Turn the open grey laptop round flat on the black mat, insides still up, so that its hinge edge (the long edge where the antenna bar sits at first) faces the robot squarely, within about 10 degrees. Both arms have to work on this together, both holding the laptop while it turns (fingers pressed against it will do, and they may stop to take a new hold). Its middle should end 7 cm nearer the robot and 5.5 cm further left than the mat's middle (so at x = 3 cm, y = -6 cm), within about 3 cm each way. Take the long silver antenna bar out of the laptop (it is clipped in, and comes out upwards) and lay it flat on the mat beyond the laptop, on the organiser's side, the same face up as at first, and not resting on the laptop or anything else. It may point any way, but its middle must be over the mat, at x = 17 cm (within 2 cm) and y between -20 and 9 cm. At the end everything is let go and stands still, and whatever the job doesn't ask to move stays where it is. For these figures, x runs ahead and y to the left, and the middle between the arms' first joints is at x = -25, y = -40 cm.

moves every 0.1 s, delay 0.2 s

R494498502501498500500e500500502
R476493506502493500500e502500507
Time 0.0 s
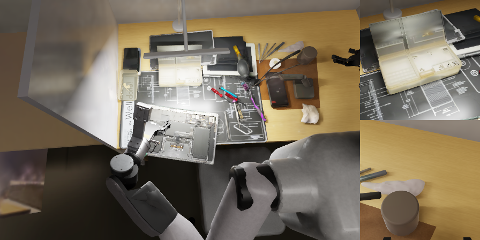C573 R661688379473560575594499535071e665679258 L480688313525560576595499470071e518658202

R451487510504485499500e503499515
R429480511506478498500e505498522
R415477507507474497500e506497528
R405476498508470496500e507495532
R400478486508466494500e508493534
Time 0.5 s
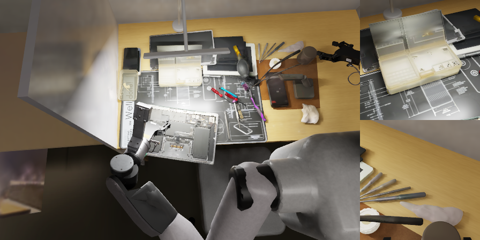C573 R628680383449554567576492564071e667678267 L480688313525560576595499470071e518658202

R402484474507465492500e508491537
R411492464507465490500e508489536
R424501456507465489500e509487534
R439509452506468487500e509485532
R454515452504472487500e508485529
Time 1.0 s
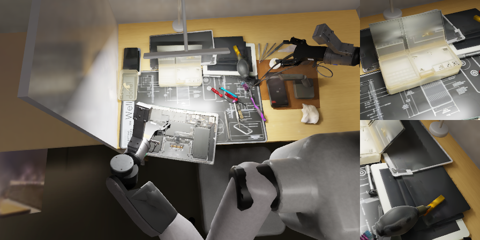C573 R583676365426559533521475594071e671673282 L480688313525560576595499470071e518658202

R468518455503475488500e507486525
R481519463502479489500e506488520
R490517473502485491500e504490515
R496510486502492494500e503494509
R499505495501497497500e501497504
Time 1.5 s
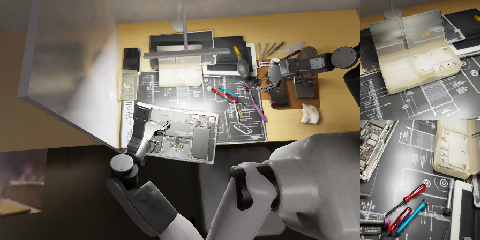C573 R570684346430571508481470594071e673668292 L480688313525560576595499470071e518658202

hold
hold
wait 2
R497500498500499500500e499500501
R487499493502495500500e495499505
R473497485505490501500e489499511
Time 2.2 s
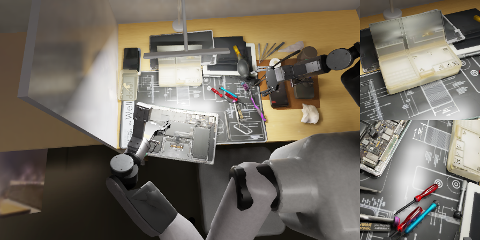C573 R569685345431572507479470593071e672667295 L480688313525560576595499470071e518658202

R461496476507485501500e483498516
R453496467509481500500e478496521
R447496459511477500500e473493524
R446498450513474500500e470490526
R449502444515472499500e469486527
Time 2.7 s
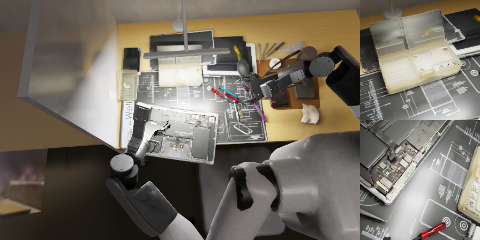C573 R547684328431572496450456575071e663664304 L480688313525560576595499470071e518658202

R456507438517470498500e467483528
R465513437518469497500e466480527
R475519438518469496500e466477525
R485525443517470494500e466475522
R495529451517471493500e468475519
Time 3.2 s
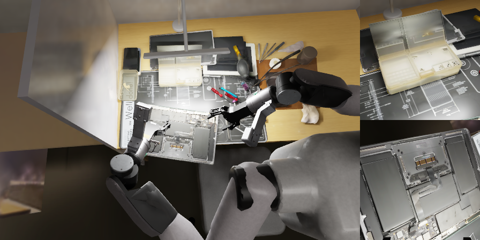C573 R530690300439577484422444529071e649656315 L480688313525560576595499470071e518658202

R503531460516474494500e472476515
R509531470514478494500e477478512
R512527479512482494500e481481509
R510520487509486495500e485485506
R506512493505492497500e491491503
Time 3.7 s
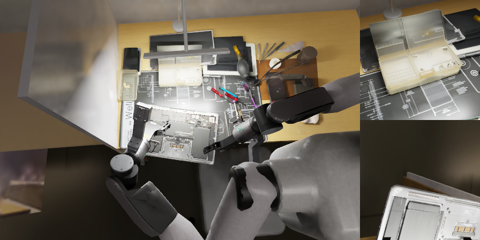C573 R532706281457589483415454476071e636646322 L480688313525560576595499470071e518658202

R502505498502497499500e496496501
hold
hold
R499499499
R499499499
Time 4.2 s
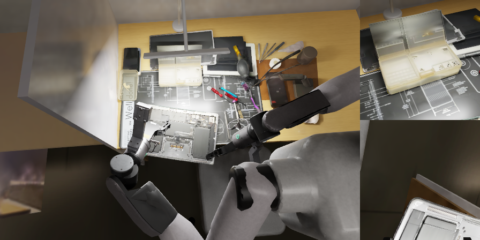C573 R533708280459590483415456470071e633643324 L480688313525560576595499470071e517658202

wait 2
L498502501500500502500e499500500
L491506503500502507500e494499501
L482511505499505514500e488498503
L474515508498507521500e483497505
L471515513499510525500e479497507
L470514516499514528500e476495508
L471513518499517530500e474494509
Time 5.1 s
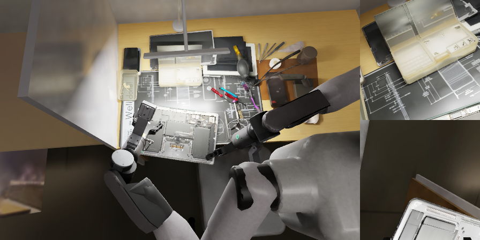C573 R533708280459590483415456470071e633643324 L467695317511568572585532458071e510656204

L476512519499520531500e474493510
L482512519499523530500e474492511
L488512518498525527500e474490512
L493512515497526524500e475490512
L498512512497525521500e478490512
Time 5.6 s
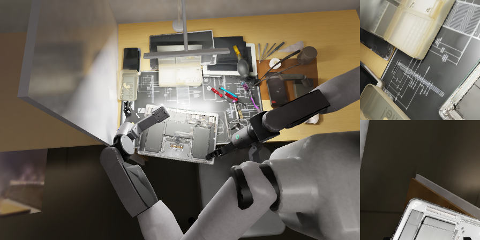C573 R533708280459590483415456470071e633643324 L457701325500572569539564434071e498653209

L501513507496523517500e481491510
L504513503495520513500e485492509
L503510501496515510500e489494507
L502506501498509505500e493496504
L501502501500503501500e497498502
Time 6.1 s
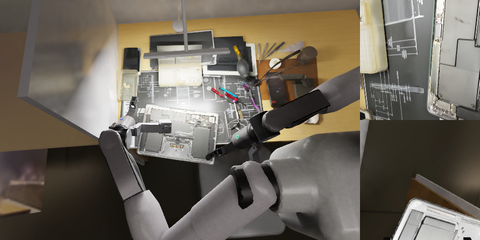C573 R533708280459590483415456470071e633643324 L457707328504577563491563423071e489649214

hold
hold
hold
hold
R499502500 L500502500500500501460
R498503500 L499504501500500501460
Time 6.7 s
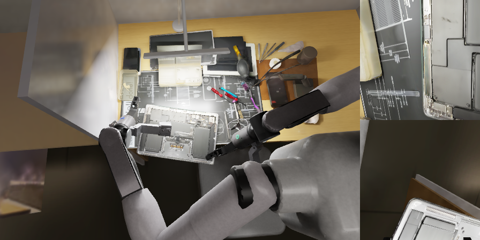C573 R533708280459590483415456470070e633643323 L457707329505577563488563423064e488648215

R498504499 L500504501500501500460
R499504499 L499504502500501500462
R499504499501499501500 L499503503500500501474
R498505499 L500503502500500501491
R499505498 L500502502
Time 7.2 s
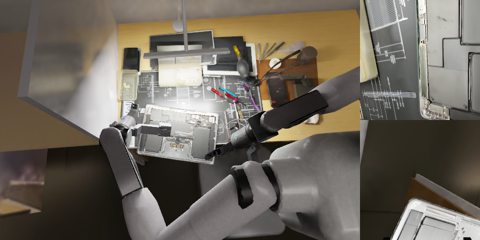C573 R532710280459590484416456469070e632643323 L457710329505578563487563423000e488649215

R499505499 L500501502
R499505499 L499502502
R499505499 L499502502
R499505499 L499502502
R498505499 L500501502
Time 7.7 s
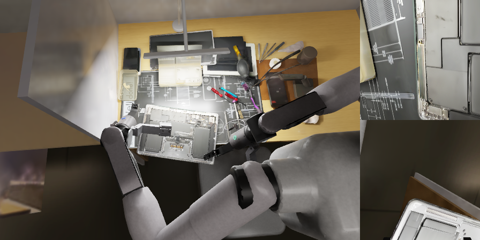C573 R531712280458590484416456469070e632644323 L457711329505578563487563423000e488649216

R498505499501499500500 L500501502
R499504499e501508496 L499501502
R500504499e503509495 L499501502
R500504498 L499501502500501501500
R501505500 L499501502
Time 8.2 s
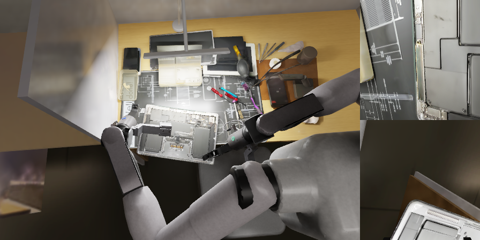C573 R530713280458590484416456468070e631646322 L457712330505578563487563423000e488649216

R501506501 L499502502
R500506500 L499502502
R500506500 L499502502
R500505499 L499501503
R500505499e503508495 L500501502
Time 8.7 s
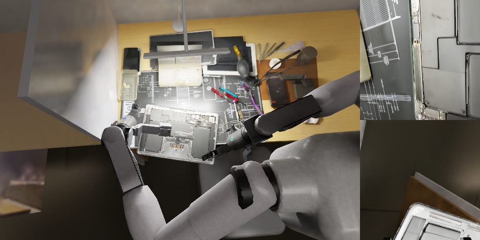C573 R530716280459590485416456468070e631648321 L457713330505578562486562423000e487649217

R500504499e503509495 L500501502
R501504499 L499501502
R501505500 L499501501
R501506500 L499502501
R501506500 L500502501
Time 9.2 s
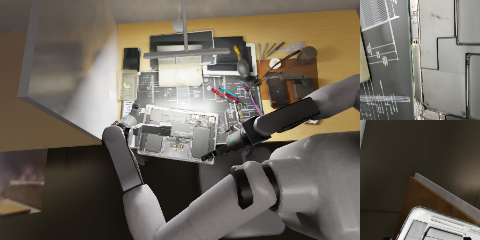C573 R530717280458590485416456468070e632650319 L457714330505578563486563423000e487650217

R501506500 L500502501
R501506500 L500502501
R501506499e504508495 L499502501
R501506499e504509494 L499502501
R502505499
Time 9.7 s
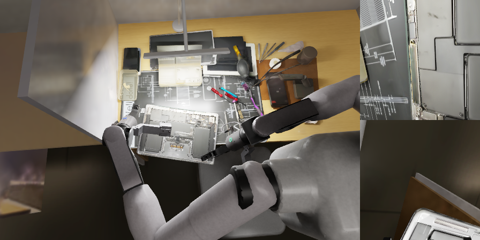C573 R530719280458590485416456467070e632650319 L457715330505578562486562423000e487650217

R502504500 L500502501
R501505501 L500503501
R501506500 L500504501
R502506500 L500504501
R501505499 L500504501
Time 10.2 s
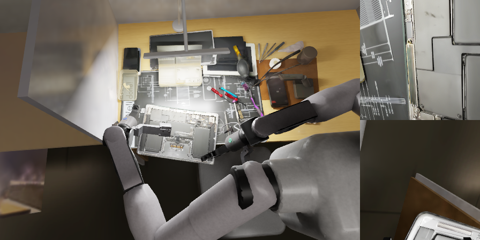C573 R530721280458590485416456468070e632653317 L457716330505578562486562423000e487650218

R501504500e504507495 L500504501
R501502499e504508495 L500504501
R501501499 L500504500
R501501500 L500504500
R502502501 L500503501
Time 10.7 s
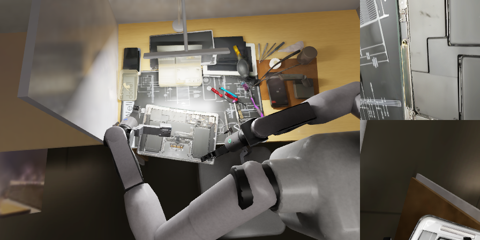C573 R530722280458590484416456468070e633654316 L457719330505578563486562423000e488651218

R502501500 L500503501
R501501500 L500504501
L500504501
L500504501
L500503501
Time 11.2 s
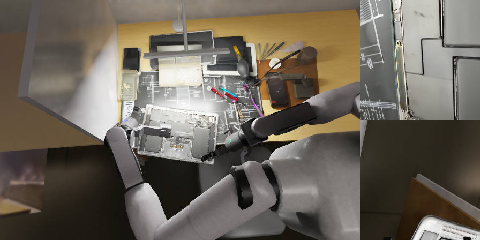C573 R530722280458590484416456468070e633655316 L457720330505578562486562423000e488651218

L501504501
L500504501
Re502504497 L500503501
Re502505497 L500502501
L500502501
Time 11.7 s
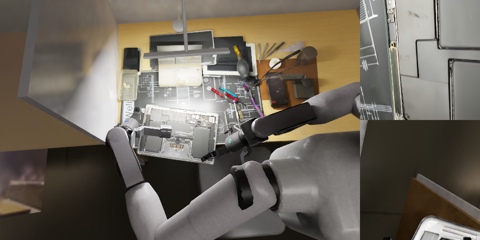C573 R530722280459590485416456468070e633655316 L457722330505578562486562423000e488652219

L500502501
L500502501
L500502501
L500502501
L500503500
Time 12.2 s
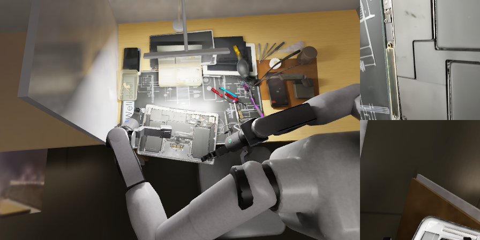C573 R530722280459590484416456468070e633656315 L457723331505578563486563423000e488652219

L500504499
L500505499
L500506498
L500500500500500500500
L500500500
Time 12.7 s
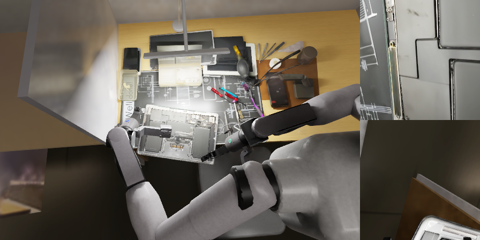C573 R530722280459590484416456468070e633656315 L457723331505577564486564424000e488653220

hold
hold
hold
L500501500
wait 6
R497498500 L503501497499500499500
R494496501 L506501494499501497500
R493495498500498501500 L507501496499501497500
R494497498 L504501499499501499500
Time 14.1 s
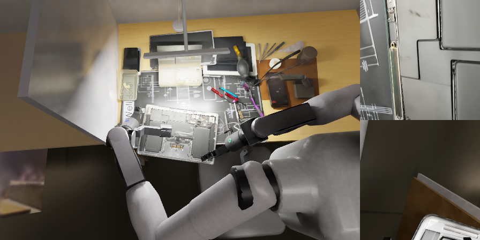C573 R529722280459590484416456468070e633656315 L458723331507577563487563424000e488653220

R495497497500497501500 L505501502499503499500
R495497495500495501500 L508501504500504499500
R494496493499494502500 L508501506500505500500
R492495491499494503500 L511501507500506500500
R492494491499495504500 L512501508500507499500
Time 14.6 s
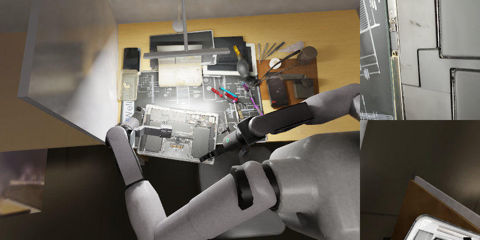C573 R528722279460590481419455462071e631655315 L460723333510578562484563424000e487652222

R492494491498496505500 L514501509500507499500
R491494492498497505500 L514501508500507499500
R492494494498497504500 L515501508500508499500
R492494495499498504500e502508494 L516501508500508499500
R491494495498498505500e503510492 L517501508500508499500
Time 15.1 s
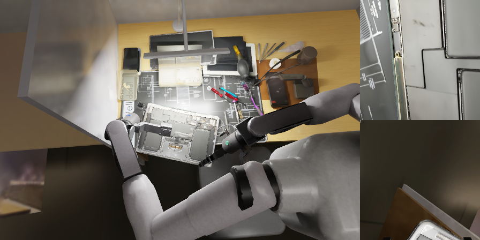C573 R527721275457587476424451458071e631656315 L462723336514578561477563426000e484652225

R490494495497499505500 L517501507500508499500
R490494498498500505500 L516501507500508500500
R490494498499499505500 L516501507500508499500
R490494498499499505500 L516501506500508498500
R490494499499500505500 L516501506500508498500
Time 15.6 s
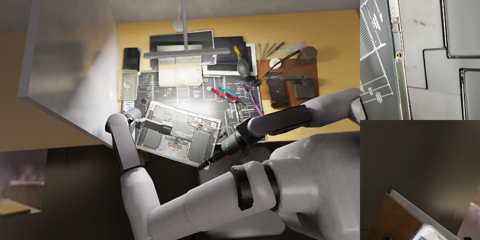C573 R525721271454584471428445457071e632658312 L465723341519578560468563429000e482652229

R490494499499500505500e501507494 L517501506500508499500
R500500500500500500500 L500500500500500500500
R500500500500500500500 L500500500500500500500
L501500499
L497500498
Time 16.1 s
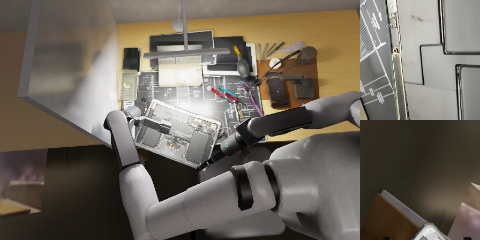C573 R524720271451582470431443456071e633660311 L465723342521578559466563430000e481651231

L497500498
L498500499
L498500499
L498500499
L498500499
R501500500501499499500 L495499493501497502500
R501500500502498497500 L493499488501495503500
R501499500502498496500 L496499488502495502500
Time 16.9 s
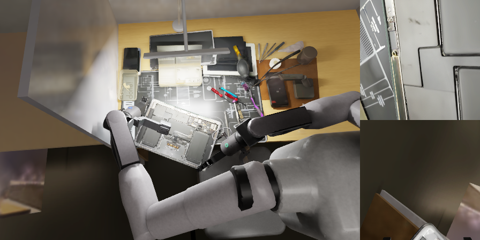C573 R524721270452583470431443455071e632660311 L463723340518578560466562429000e482651230

R499499501 L500500494
R497500501501499500500 L505500499500501499500
R496499500500499501500e500506494 L507500502499503499500
R496497500e501507494 L508500504500503499500
R494496498498500502500 L510500505500504498500
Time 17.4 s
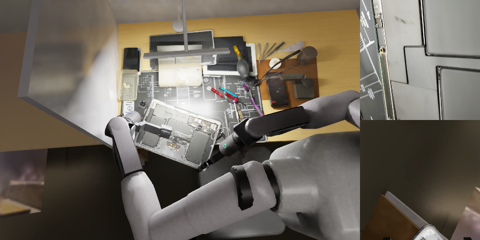C573 R524721270455584470430446453071e630660311 L463723338516578561466562429000e483651227

R492495498498500504500 L510500506500505498500
R492495497498500504500 L511500507500505499500
R494496498498500503500 L513500507500506499500
R494496499499500503500 L514500507500506498500
R493496499499500503500 L515499507500506498500
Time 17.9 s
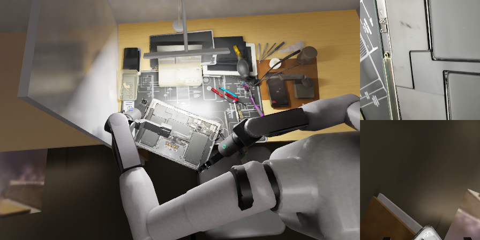C573 R522720268452581467433442454071e631662309 L465723340520578559462562431000e481651230

R493496499498500503500e501506494 L516500507500506498500
R493497499498501503500e502507493 L517500507500507497500
R492496500498501503500 L517500506500507497500
R493496500499501503500 L517500506500507497500
R492496501499501503500 L517500506500507498500e492493509
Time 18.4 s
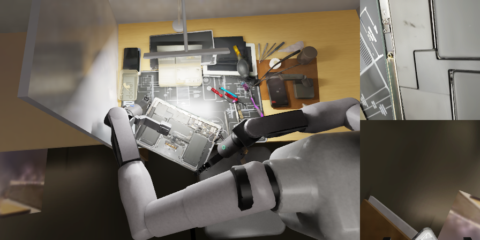C573 R520720266450578464436438455071e631663307 L468723343525578557458562434000e479650234

R492496501499501504500 L517500505500507498500e492491508
R500500500500500500500 L500500500500500500500
R500500500500500500500 L500500500500500500500
hold
L503500502
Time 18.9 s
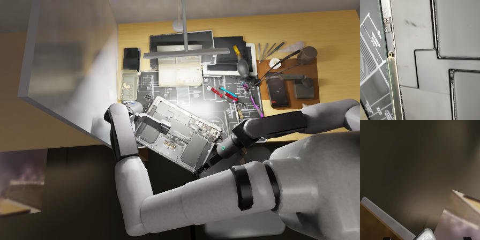C573 R519719265447576463437436456071e631664307 L469723344527578556456562435000e477648236

L502500501
L502500501e503505500
L502500500e503505500
L502500501
hold
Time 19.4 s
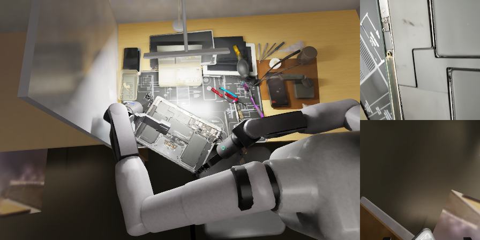C573 R519719265447576463438435456071e631663307 L469723344527578556455562435000e478649235

hold
R501501503502499498500 L498499497502498502500
R503502505504499496500 L494498493505495505500
R501501503502499497500 L498499494503497503500
R498500500 L504499497
R497499500500500501500 L505499500499502498500
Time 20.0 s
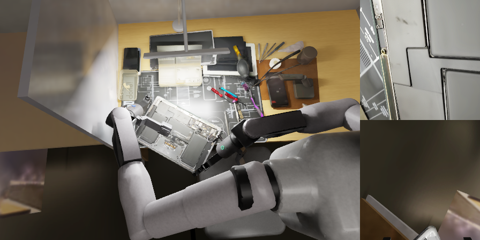C573 R519720267450579464436439454071e630663307 L468723343522577560455562436000e479649233

R495497500499501502500 L507499502499502497500
R494496500498501503500 L509499503499504498500
R493496501499501503500e501505494 L512499504500505498500
R494496501499501503500e501506493 L513499505500505498500
R494496500498501503500 L514499505500506497500
